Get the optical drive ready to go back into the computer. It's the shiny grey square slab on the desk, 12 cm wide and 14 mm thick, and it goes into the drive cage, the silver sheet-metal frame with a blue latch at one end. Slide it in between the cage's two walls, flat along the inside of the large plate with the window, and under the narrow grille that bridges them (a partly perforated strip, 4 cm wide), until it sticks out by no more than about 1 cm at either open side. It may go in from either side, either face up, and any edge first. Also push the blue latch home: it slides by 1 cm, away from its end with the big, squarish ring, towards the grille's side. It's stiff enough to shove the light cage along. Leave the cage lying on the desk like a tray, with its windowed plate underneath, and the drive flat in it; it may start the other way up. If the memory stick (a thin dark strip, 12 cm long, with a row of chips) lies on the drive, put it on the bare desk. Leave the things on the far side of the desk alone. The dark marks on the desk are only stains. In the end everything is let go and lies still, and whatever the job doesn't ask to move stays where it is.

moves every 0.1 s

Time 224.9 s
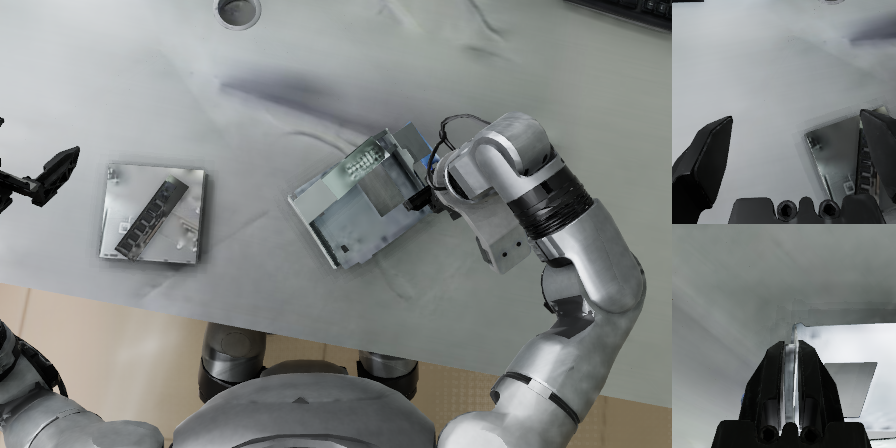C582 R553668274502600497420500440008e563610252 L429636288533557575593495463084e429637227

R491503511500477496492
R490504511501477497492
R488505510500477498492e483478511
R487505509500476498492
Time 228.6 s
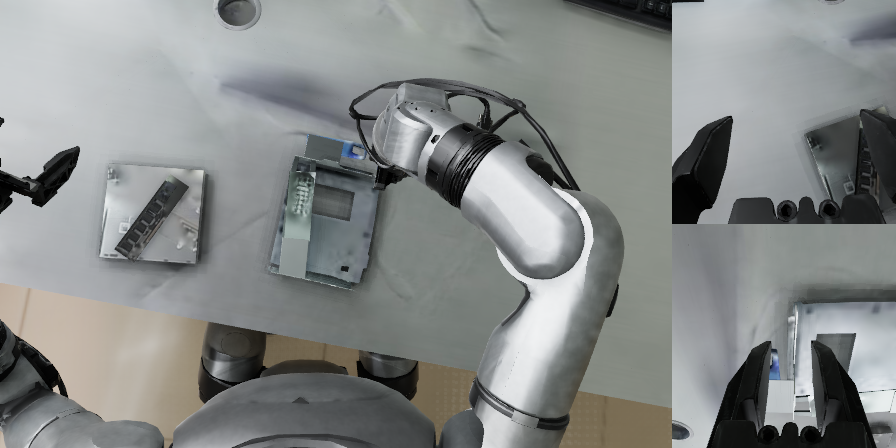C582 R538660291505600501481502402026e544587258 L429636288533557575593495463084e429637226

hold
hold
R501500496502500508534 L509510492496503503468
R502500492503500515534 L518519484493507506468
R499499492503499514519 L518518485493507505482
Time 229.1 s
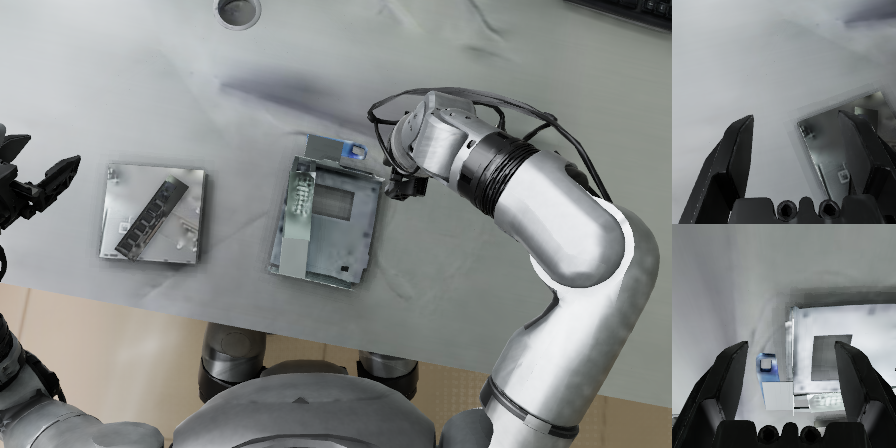C582 R540661289496600502478501402058e550587256 L432639285534562571591497459054e429638224

R494499491503497515500 L519518485493507505500
R495499491504497517500e520493487 L522522482492508506500
R497499492504498515500e514493489 L518519485493506506500
R496500491503498515500 L519518484493506506500
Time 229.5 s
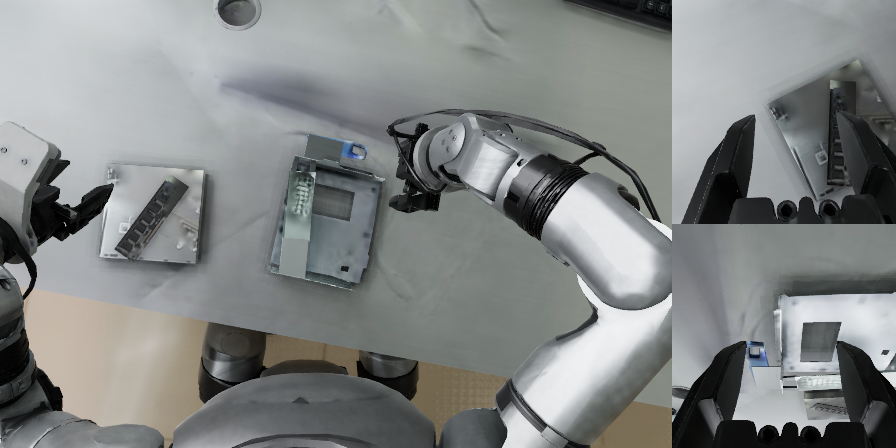C582 R539662287478597507480502402059e557585252 L439646280536570562587498451053e429639221

R499500490503499518500 L521520481492507506500
R499499492503499515500 L517517484494506505500
R497498491504498515500 L519514483495505505500
R497498490504497517500 L523514479495504505500
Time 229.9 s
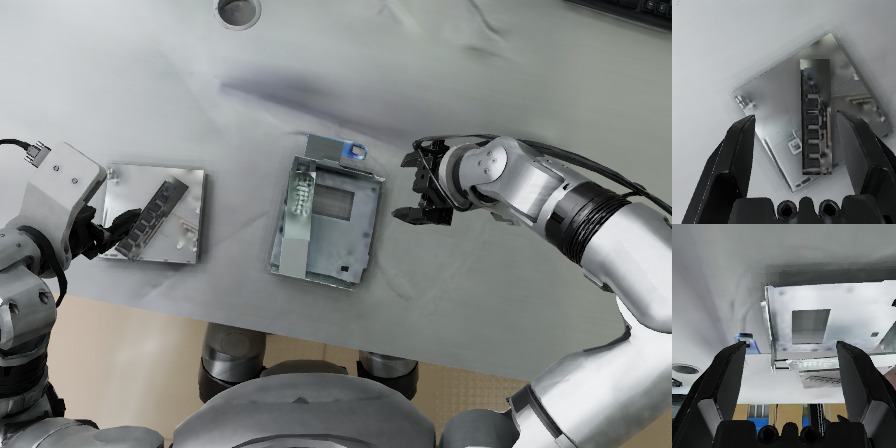C582 R540664283459591511477501403059e565587247 L447651274536577553583499445053e429640219

R498498492504498514500 L520512481496503504500
R496497492505497515500 L510506490
R497497490505497519500 L502502497
R499497488505498523500
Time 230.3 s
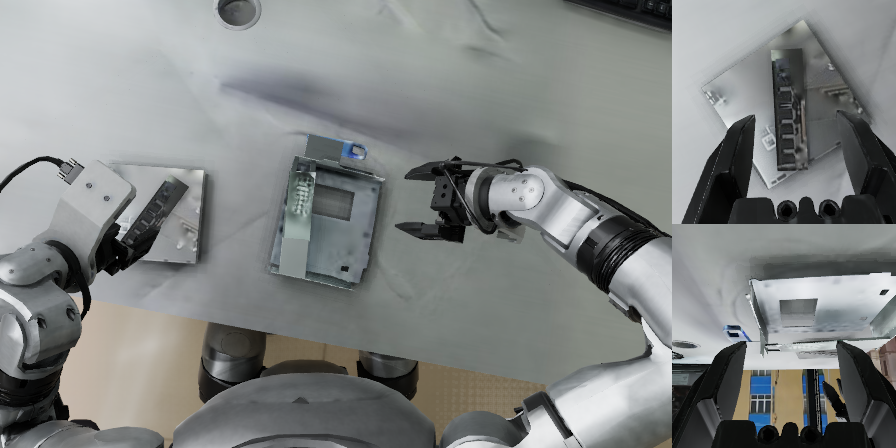C582 R539666280441580514477500403059e571591242 L451653271535579550582500443053e430640218

R498494490507498523500
R496492496494511518500
R495492500479523513500
R496495502467532510500
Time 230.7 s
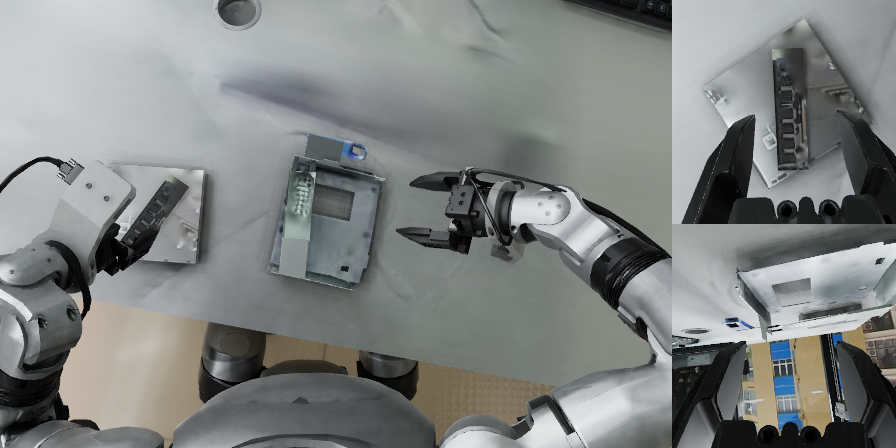C582 R539666277430569518462485409059e574594239 L451653271535579550582500443053e430641218

R497499498462534509500
R498501498461534509500
R497501497461534510500
R497500497461534510500
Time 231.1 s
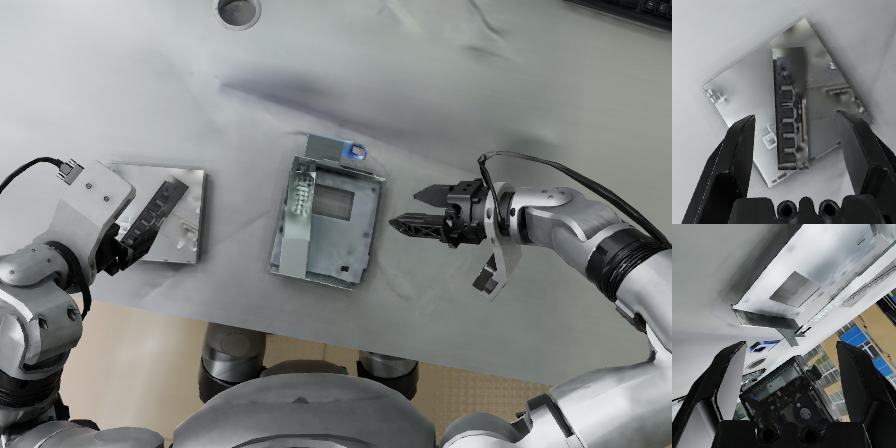C582 R537666270430570515435445448059e572592240 L450653271534579550582500443053e430641218

R498499499462535509500
R497499499462535509500
R497499499462535509500e499505504
R497498500462535509500e500507503
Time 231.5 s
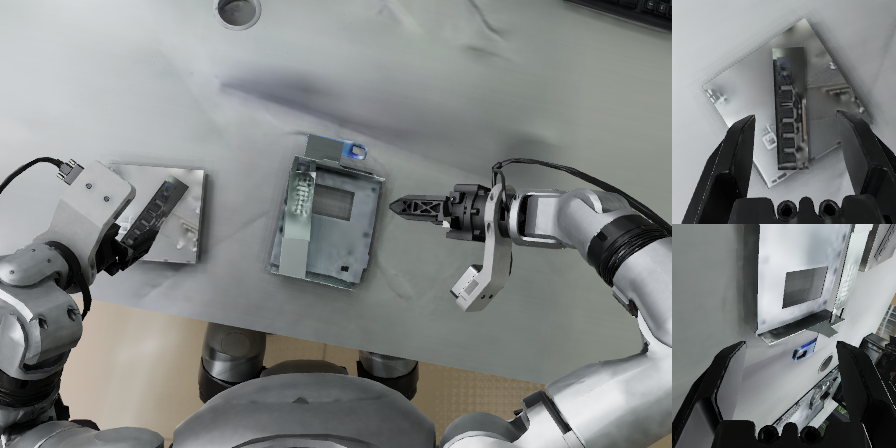C582 R534664265431571514429430508059e571593242 L450653271535579550582500443053e430641218

R495496501462534511500
R494494502463534511500
R495496500463535511500
R497497500463535510500e504505496
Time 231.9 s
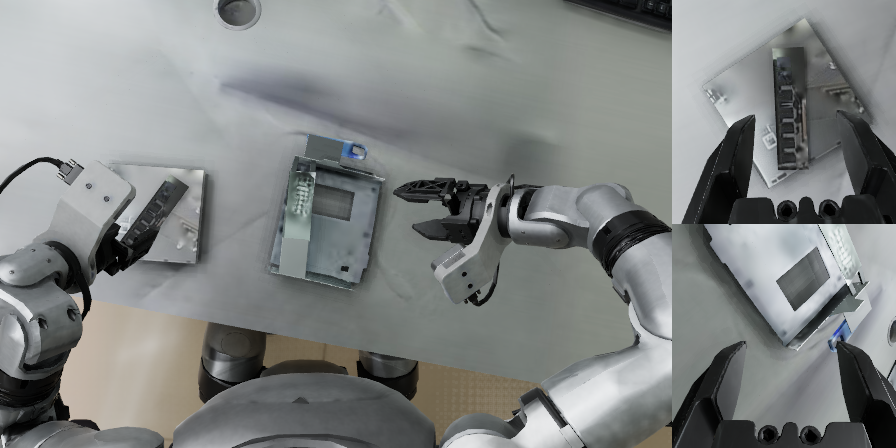C582 R530659264430570512452441565059e571594243 L450653271535579550582500443053e430641218

R496497501463535510500e507505493
R494495502463535511500
R493494503464535511500
R496497501463536510500
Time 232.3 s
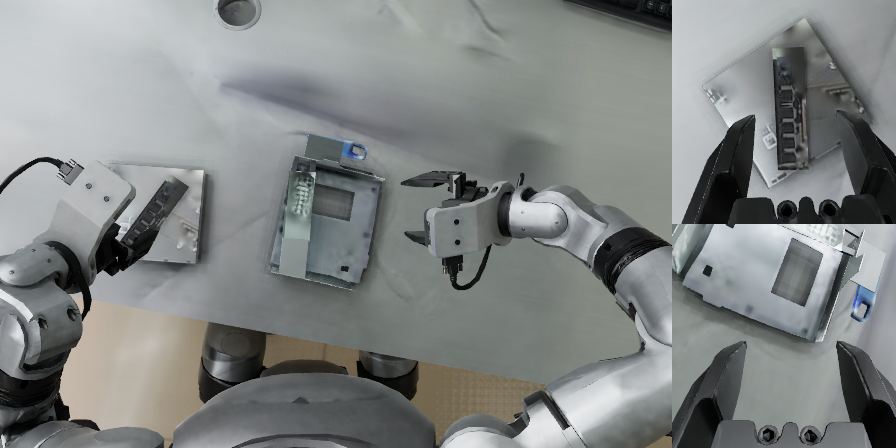C582 R526655268428569512491475596059e573595241 L450653271535579550582500443053e430641218

R498499500462536510500e506500491
R499505495475524507500e507506491
R498508493489510505500
R496507492498501503500
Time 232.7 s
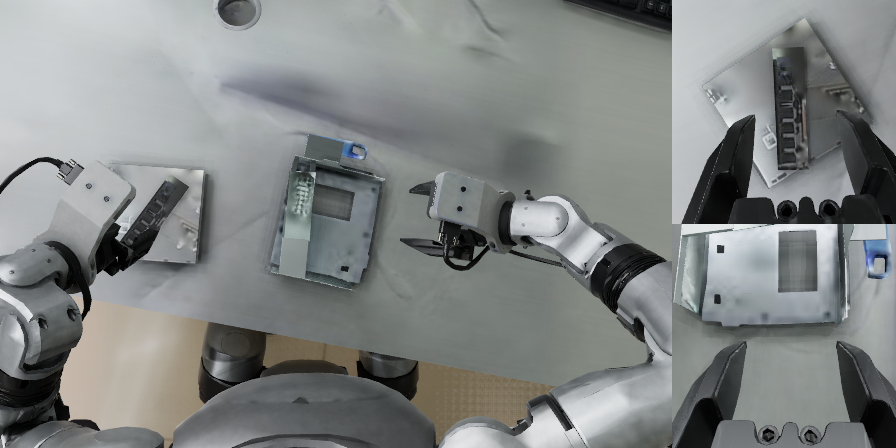C582 R526655269427568512519502598059e574596239 L450653271535579550582500443053e430641218

R498506493
R498505494
R499505495
R499505495
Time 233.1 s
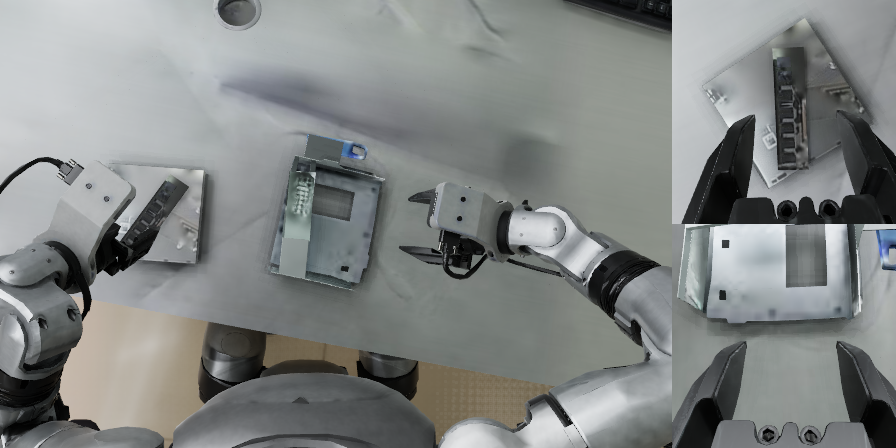C582 R526658267426566513519503598059e575597238 L450653271535579550582500443053e430641218

R499504495
R499504495
R499505495
R499504497
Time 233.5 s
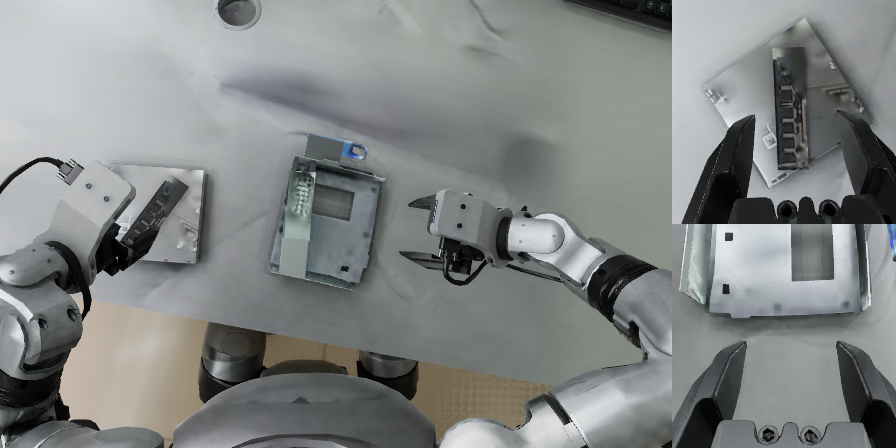C582 R527659265426566513519503598059e575598238 L450653271535579550582500443053e430641218

R498502498
R498500499
R498500499
R497500499
R497500499
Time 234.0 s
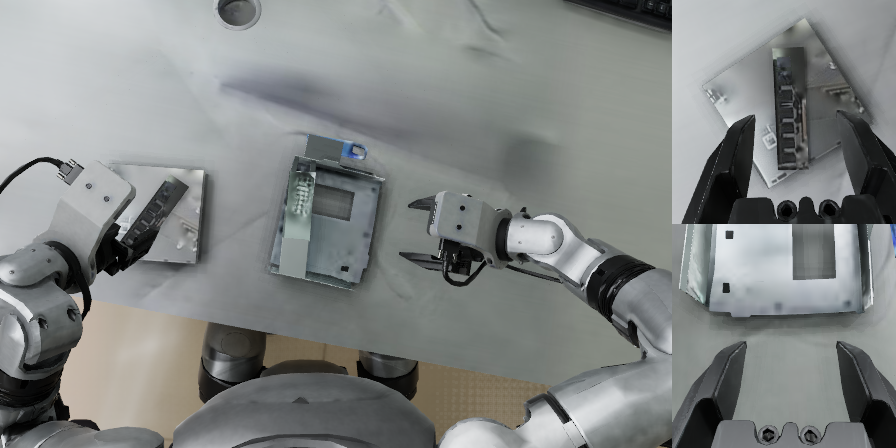C582 R527660265426566513519503598059e575598238 L450653271535579550582500443053e430641218

R498500499
hold
hold
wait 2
L500515502497500502500
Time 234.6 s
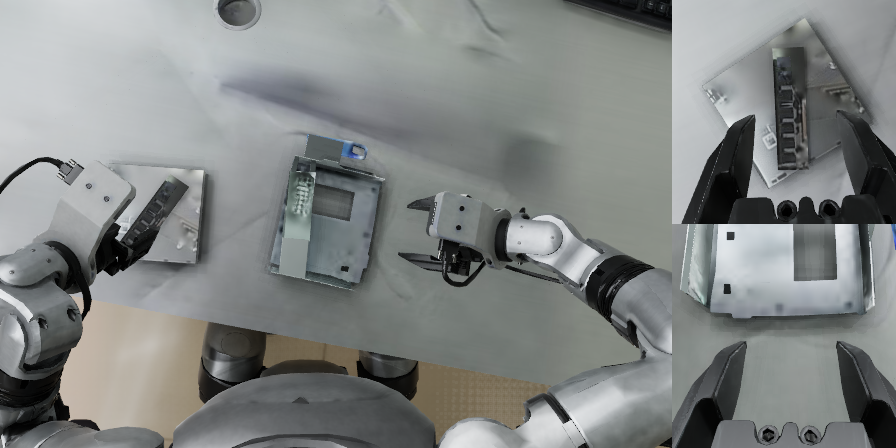C582 R526660265426566512519503598059e575599239 L450653271535579550582500443053e430641218

L500531504494501504500
L500533505493501504500
L499529503495501504500
L499526503496501503500
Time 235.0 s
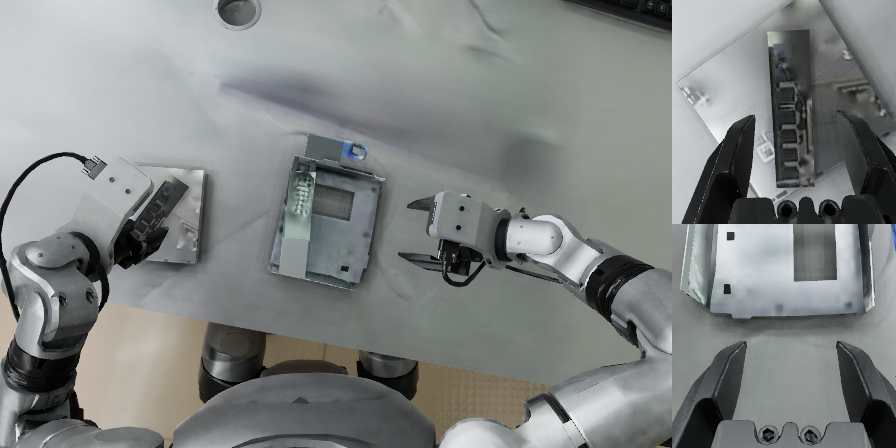C582 R526660265426566512519503598059e575599239 L451664273532584544582499443053e433644218

L499521503498501502500
L499516502
L500508501
L500505499
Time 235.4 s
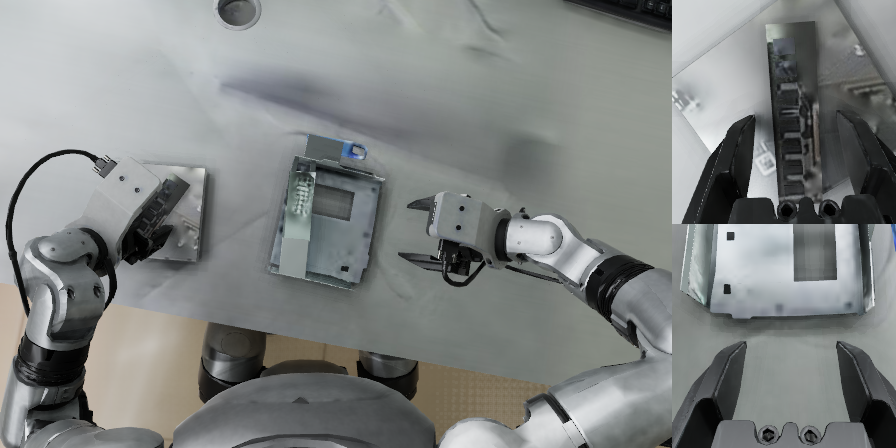C582 R526660265426566512519503598059e575599239 L451668274531584544581500441053e434645218

L499505497498499501465
L498505497498499501465
L496505498498498501479
L496504498499498501489
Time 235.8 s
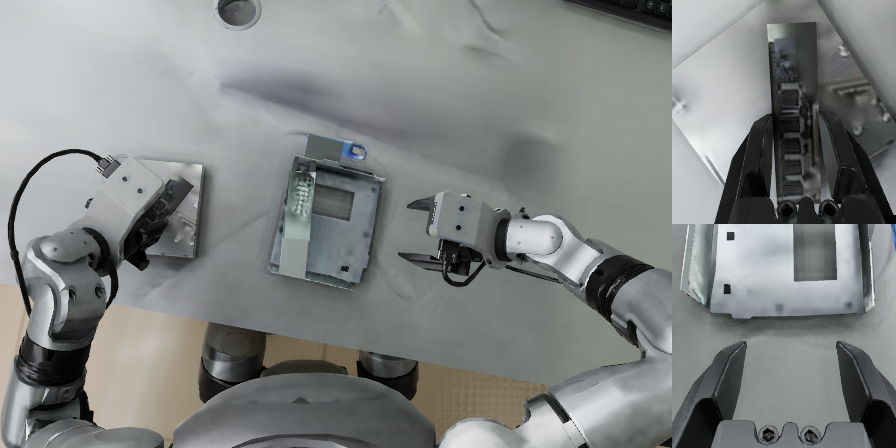C582 R526660265426566512519503598059e575599239 L452668274533584544580500440030e434645218

L496505498499498501489
L496505498498497501489
L495505497498497501490
L496505497498497501490
L496485498
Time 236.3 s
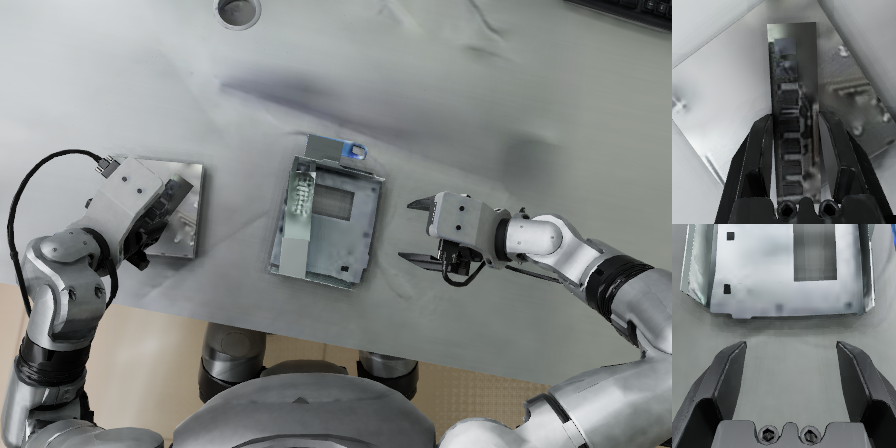C582 R526660265426566512519503598059e575599239 L452668274531584544581500441030e434645218

L496467498
L500470498
L504486497
L503498498
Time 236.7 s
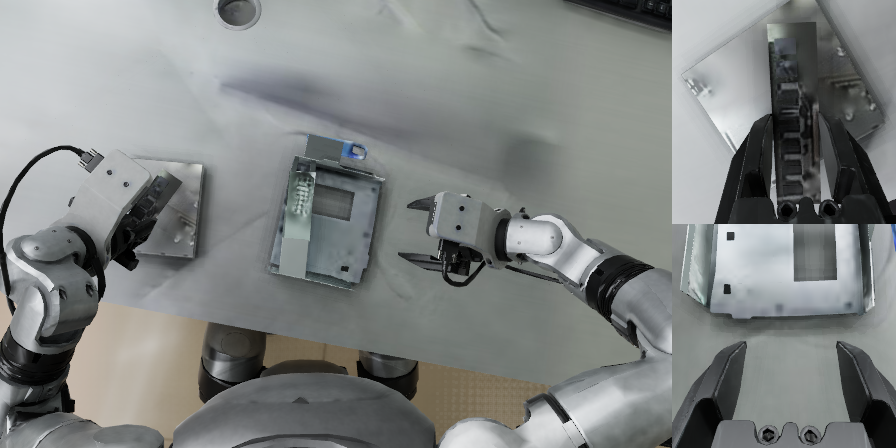C582 R526660265426566512519503598059e575599239 L451660273529585543582500443030e431641221

L501498500
hold
hold
L501498501
hold
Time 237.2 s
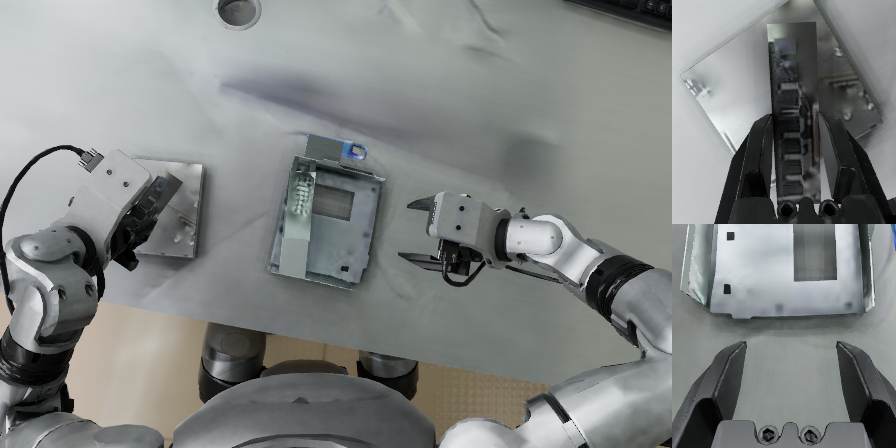C582 R526660265426566512519503598059e575599239 L451660273530585543582500443030e431641221

hold
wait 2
L485502503
L471505506
L460506509
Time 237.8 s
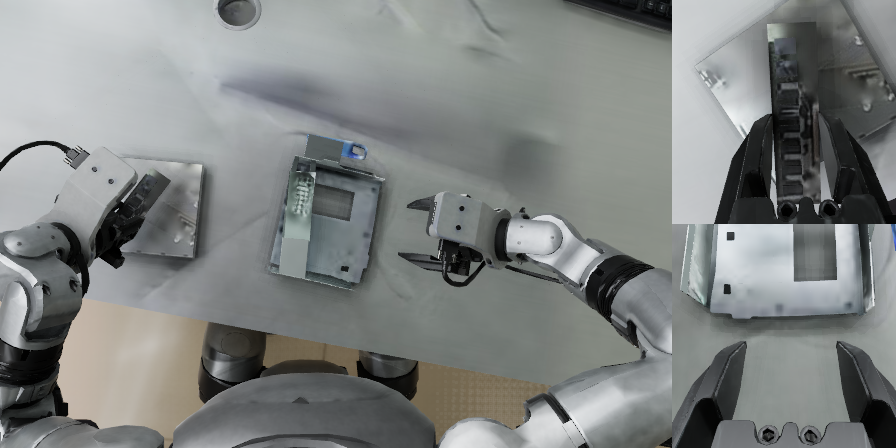C582 R526660265426566512519503598059e575599239 L445661275530585543582500443030e430640220

L472503507
L471503507
L466505507
L458506508
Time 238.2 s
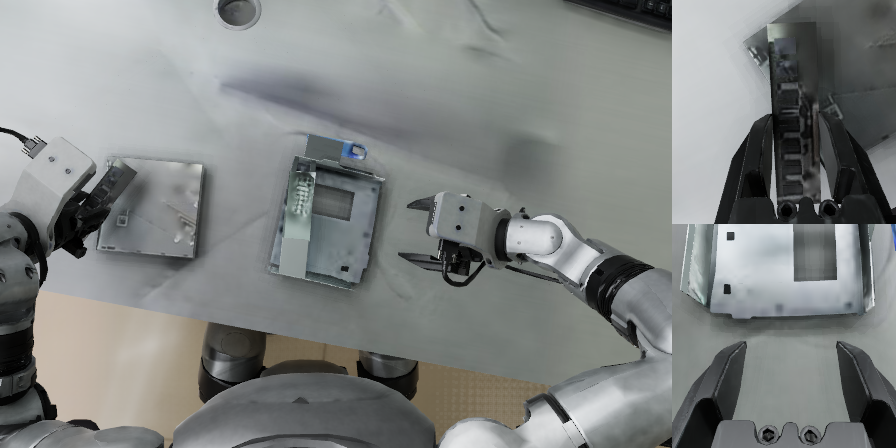C582 R526660265426566512519503598059e575599239 L434663277530585543582500443030e428638219

L471504505
L472505506
L468507507
L462508508
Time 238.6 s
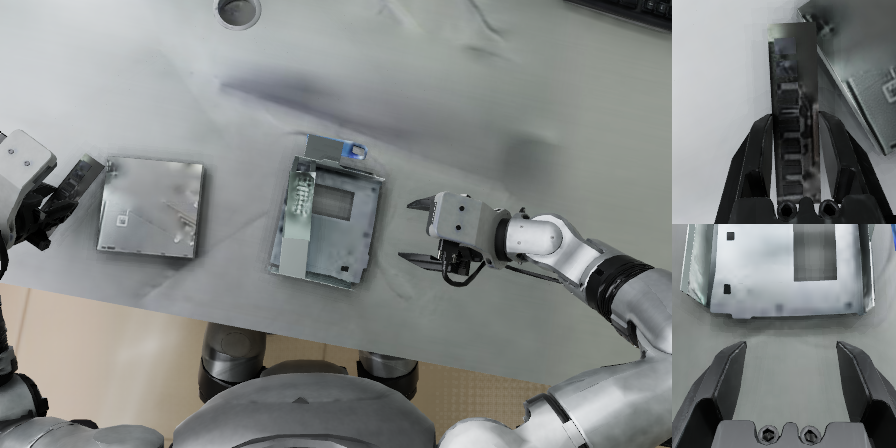C582 R526660265426566512519503598059e575599239 L423665280530585543582500443030e427636221

L474516504
L487526500
L495520499
L498509500
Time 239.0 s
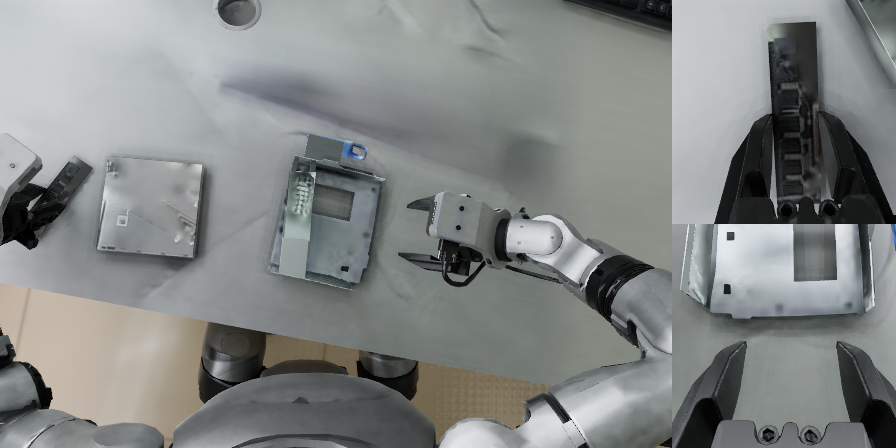C582 R526660265426566512519503598059e575599239 L418671280531585543582499443030e427636223

L498502500
hold
L499501501500500501521
L500501500500500501521
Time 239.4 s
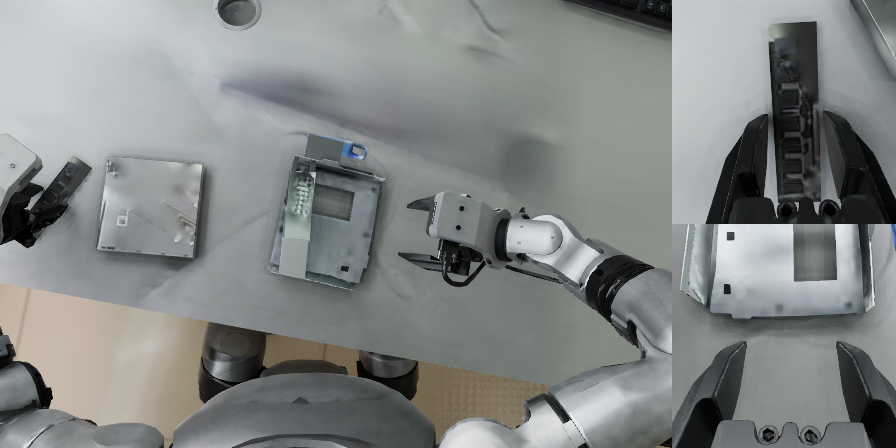C582 R526660265426566512519503598059e575599239 L418671280531585543582499443036e427636223

L500501500500500500514
hold
hold
hold
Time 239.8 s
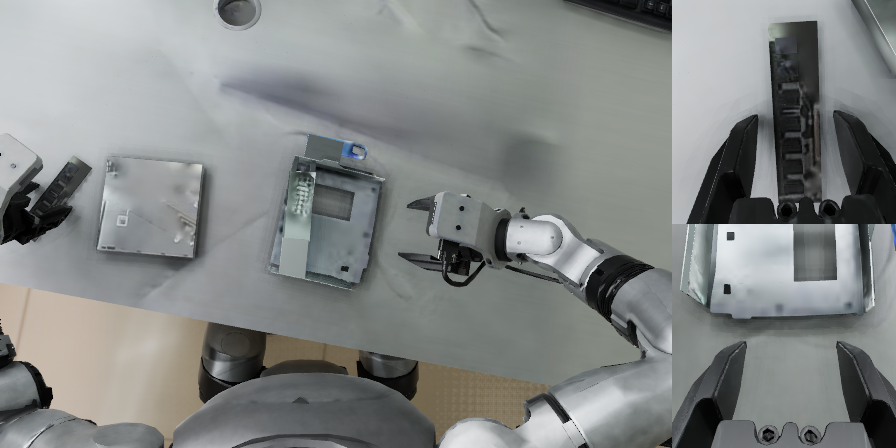C582 R526660265426566512519503598059e575599239 L418671280530585543582500443050e427635223

hold
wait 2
L501478501500502501529
L502457501500505502529
L506461503500512504515e487475502
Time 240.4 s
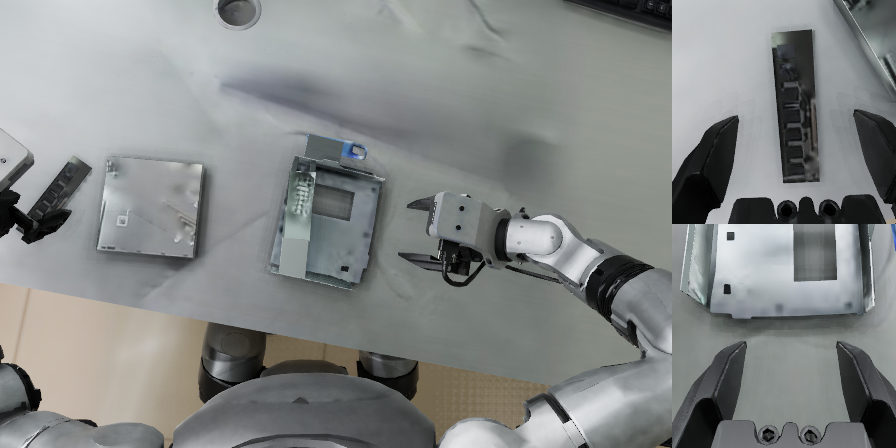C582 R526660265426566512519503598059e575599239 L418663281530586541579502439077e426633224

L510477504499518505500e491478506
L514493503497522505500
L513498502497523506500
L510499501497522507500
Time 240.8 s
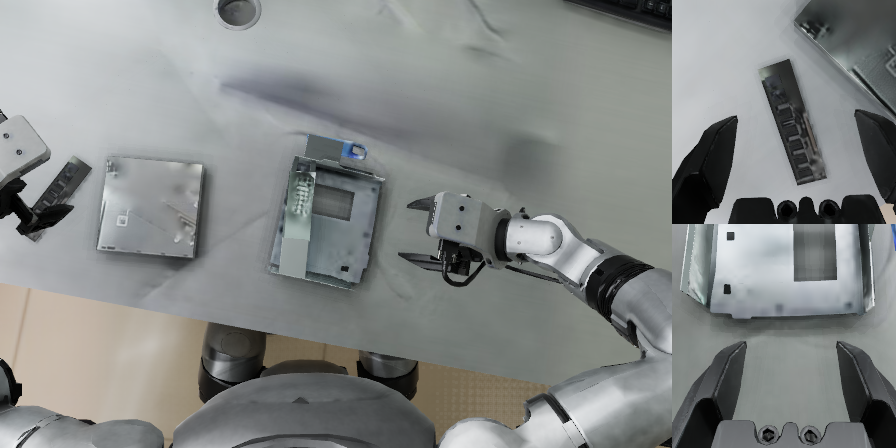C582 R526660265426566512519503598059e575599239 L423659283534588532561505421077e424627227

L507499501497522509500
L506498502497522509500
L506498501497522508500e500487512
L508499501497522508500e501487512
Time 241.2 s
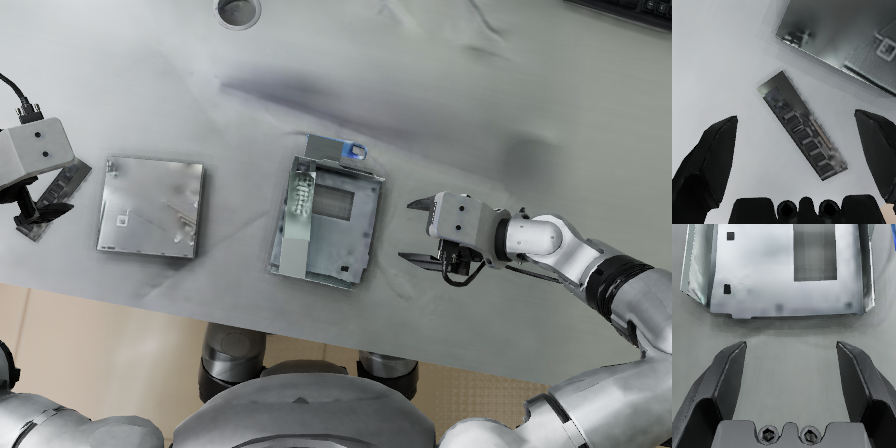C582 R526660265426566512519503598059e575599239 L427657285532592521536509407077e425624232

L510501500497522507500
L510501501497522507500
L508499502497523507500
L508499502497523508500
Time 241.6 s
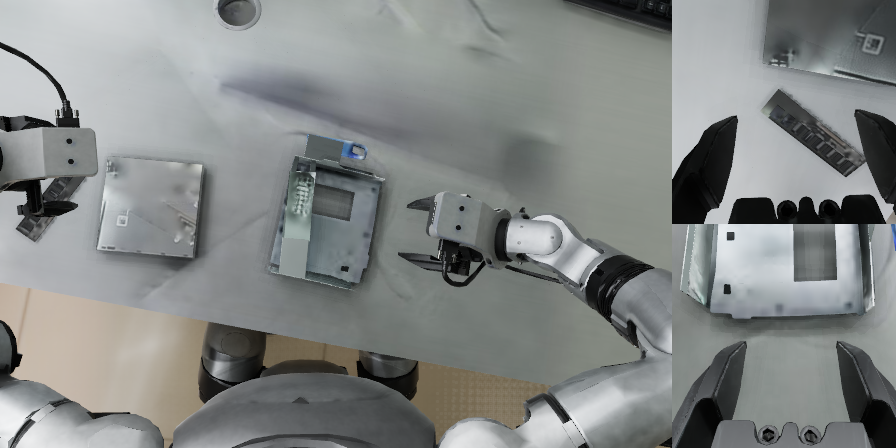C582 R526660265426566512519503598059e575599239 L432657286529595511508509401077e427622237

L507499502497522508500e505489514
L507499502497522508500e505488514
L508499501497522507500
L506501499498514504500
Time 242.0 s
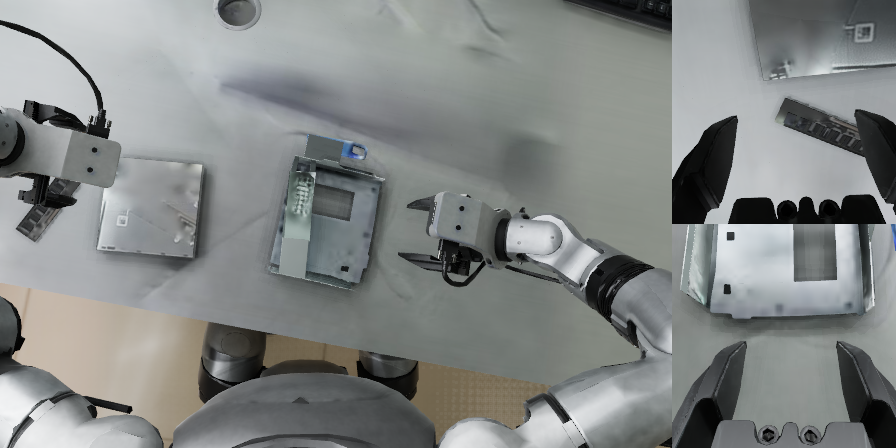C582 R526660265426566512519503598059e575599239 L435656287522598502481506402077e429619242

L505500500498513504500
L505498502498513505500
L504497504499513505500e506490510
L504497503499514505500e505488509
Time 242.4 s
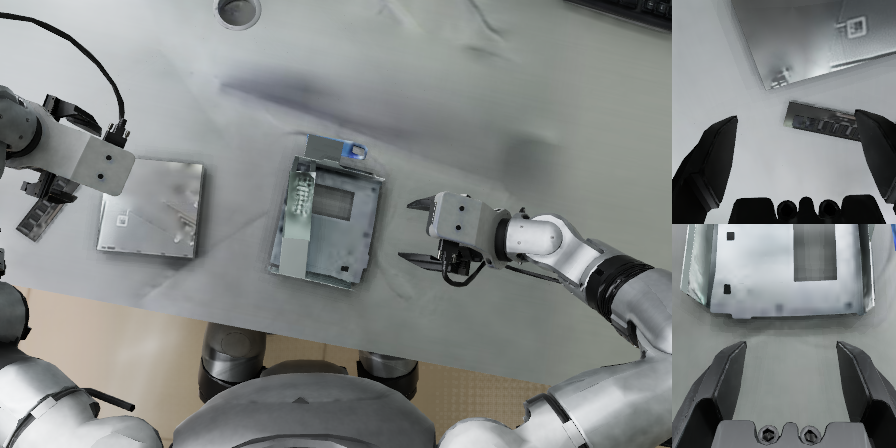C582 R526660265426566512519503598059e575599239 L438655288515599497465502406077e431618245

L506498502498515504500
L506500501498514504500
L504499501499508502500
L500499501500503502500
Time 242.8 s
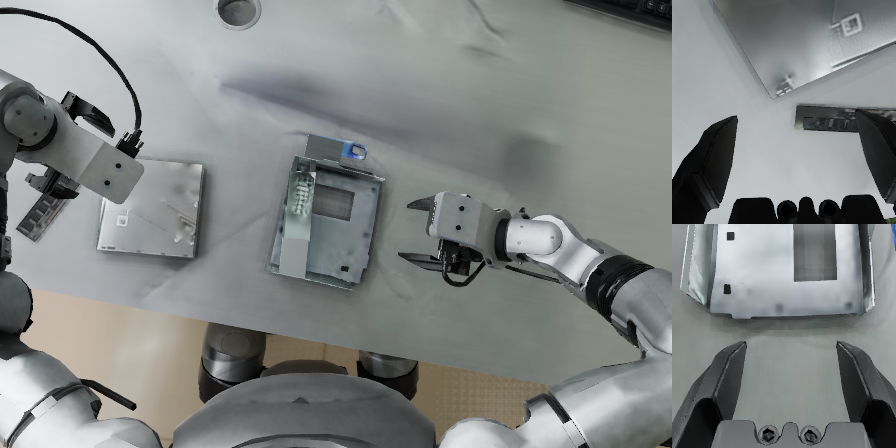C582 R526660265426566512519503598059e575599239 L440656288512599494452500412077e433616247

L500498502
L500498502
L501498502
L501497502
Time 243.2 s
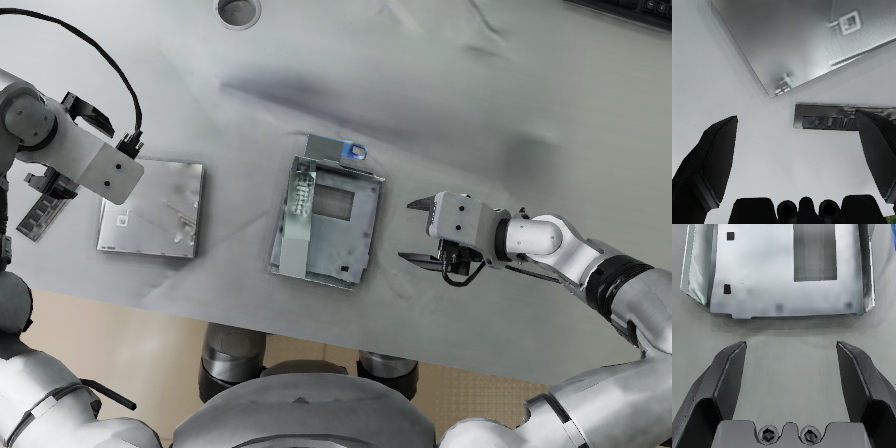C582 R526660265426566512519503598059e575599239 L440656288511599493452499412077e433616247

L501498502
hold
hold
hold
L499515499
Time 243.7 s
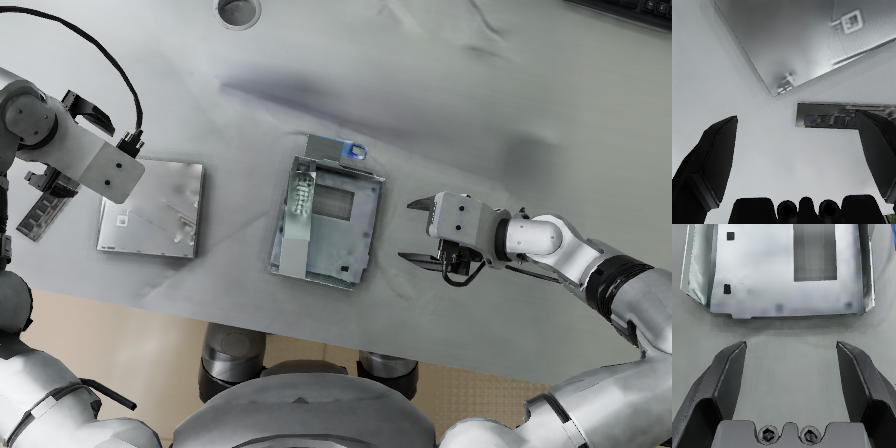C582 R526660265426566512519503598059e575599239 L440656288511599494452500412077e433616247

L499530499
L498538497
L497534497
L497530498
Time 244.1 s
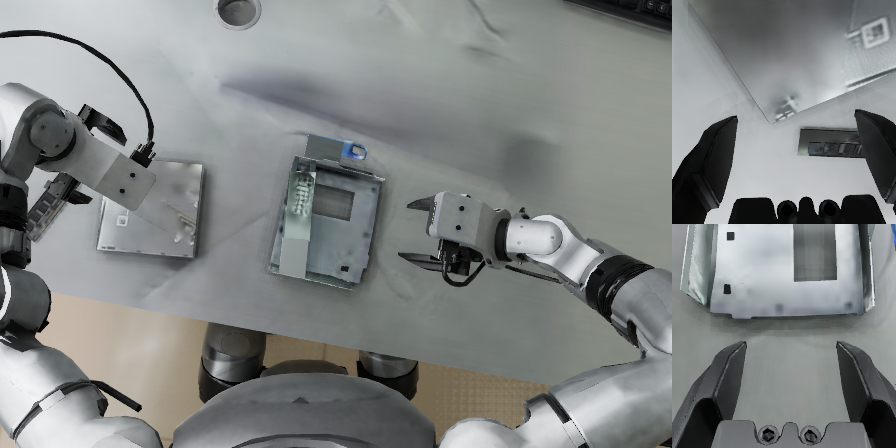C582 R526660265426566512519503598059e575599239 L440667288511599494452500412077e435620248

L497519498
L496510497
L502504490
L509504483
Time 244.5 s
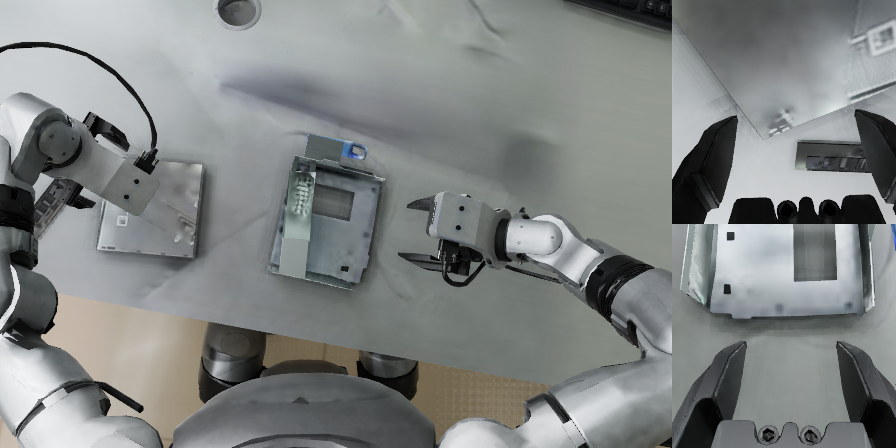C582 R526660265426566512519503598059e575599239 L440671287510599494452499412077e434621247

L517501474499502499500
L522498470499504497500e478491475
L517498478500503497500e485490484
L518501473498504497500
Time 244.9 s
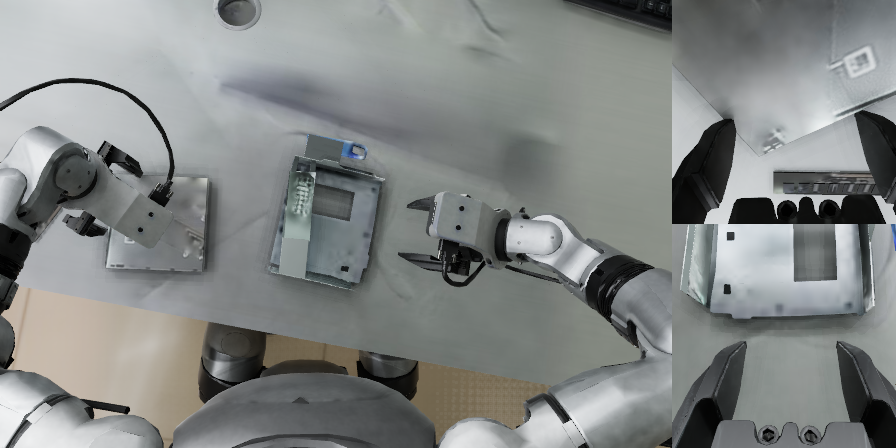C582 R526660265426566512519503598059e575599239 L445670278510599493449499414077e427620239

L519502468498504497500
L514501473498503498500
L516500473499504498500
L516500469499504497500
